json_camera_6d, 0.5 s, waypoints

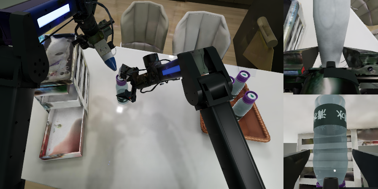R -93 -27 764, -86 23 45, -10 79 -60, 77. L -172 -209 704, 5 20 98, 85 -52 6, 54. Camera 693, 3 -60 -80
{"right": {"position": [-0.093, -0.027, 0.764], "rotation": [0.498, 0.568, 0.655, -0.104, 0.790, -0.605], "gripper": 0.077}, "left": {"position": [-0.172, -0.209, 0.704], "rotation": [-0.520, -0.831, 0.195, 0.852, -0.520, 0.057], "gripper": 0.054}}

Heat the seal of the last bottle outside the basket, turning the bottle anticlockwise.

{"right": {"position": [-0.084, -0.035, 0.774], "rotation": [0.399, 0.753, 0.522, -0.566, 0.651, -0.506], "gripper": 0.078}, "left": {"position": [-0.172, -0.209, 0.704], "rotation": [-0.523, -0.831, 0.191, 0.851, -0.522, 0.058], "gripper": 0.014}}
